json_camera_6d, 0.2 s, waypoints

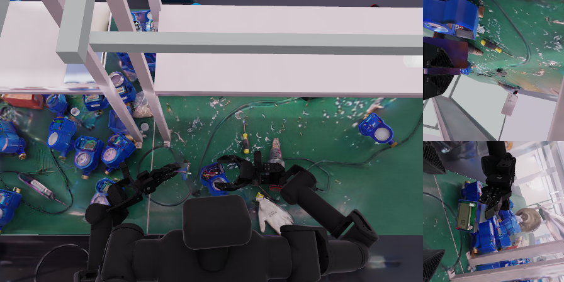R 6 119 1220, -98 1 19, 10 -81 58, 100. L -136 104 1212, 82 -40 41, 3 -69 -73, 10. Camera 1392, 2 -33 -95
{"right": {"position": [0.006, 0.119, 1.220], "rotation": [-0.155, -0.586, -0.796, 0.103, -0.810, 0.577], "gripper": 0.100}, "left": {"position": [-0.136, 0.104, 1.212], "rotation": [-0.573, -0.607, 0.550, 0.028, -0.685, -0.728], "gripper": 0.010}}

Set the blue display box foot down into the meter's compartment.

{"right": {"position": [0.002, 0.119, 1.219], "rotation": [-0.001, -0.634, -0.774, 0.153, -0.764, 0.626], "gripper": 0.098}, "left": {"position": [-0.122, 0.096, 1.208], "rotation": [-0.515, -0.569, 0.641, -0.115, -0.696, -0.709], "gripper": 0.000}}
